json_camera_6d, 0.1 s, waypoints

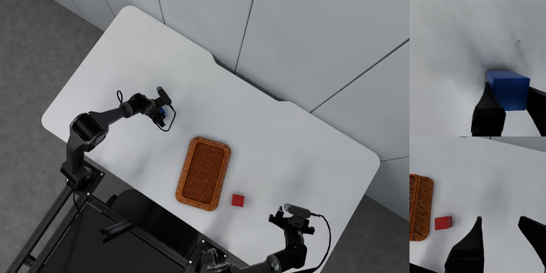R 313 280 1207, 15 -36 92, 96 28 -5, 65. L -205 -102 1440, 13 7 99, 58 80 -13, 48. Camera 1432, 0 -16 -99
{"right": {"position": [0.313, 0.280, 1.207], "rotation": [0.242, -0.887, -0.393, 0.958, 0.283, -0.048], "gripper": 0.065}, "left": {"position": [-0.205, -0.102, 1.440], "rotation": [0.804, -0.590, -0.070, 0.579, 0.805, -0.133], "gripper": 0.048}}

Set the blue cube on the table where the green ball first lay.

{"right": {"position": [0.313, 0.280, 1.206], "rotation": [0.245, -0.888, -0.390, 0.957, 0.286, -0.049], "gripper": 0.066}, "left": {"position": [-0.195, -0.140, 1.395], "rotation": [0.804, -0.590, -0.070, 0.579, 0.805, -0.133], "gripper": 0.005}}
